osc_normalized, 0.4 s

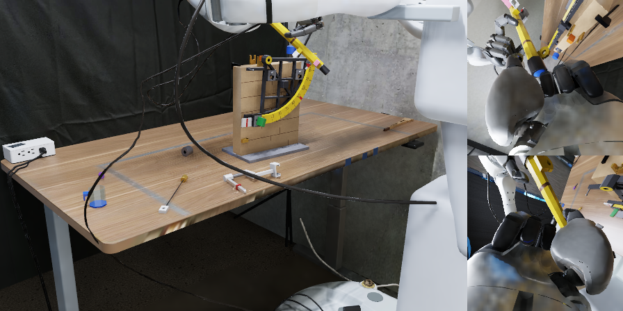R 386 86 392, 69 68 -26, 67 -73 -13, 18, tips -78 -150 221, -77 -178 223, -38 -138 130, -17 -140 127, 0 -149 119. L 453 112 466, -59 -43 -68, 68 -72 -13, 36, tips -58 148 219, -57 193 220, -22 149 125, -2 151 121, 15 158 110. Camera -520 1135 496, 69 -64 -32, -68 -73 0

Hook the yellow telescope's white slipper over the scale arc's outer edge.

[-0.007, -0.002, 0.000, 0.005, 0.008, 0.007, 1.00, 0.000, 0.000, 0.000, 0.000, 0.000, 0.000, 0.000, 0.000, 0.000, 0.000, 0.000, 0.000, 0.000, 0.000, 0.000, -0.069, 0.003, -0.016, -0.045, 0.060, -0.036, 0.18, 0.000, 0.000, 0.000, 0.000, 0.000, 0.000, 0.000, 0.000, 0.000, 0.000, 0.000, 0.000, 0.000, 0.000, 0.000]
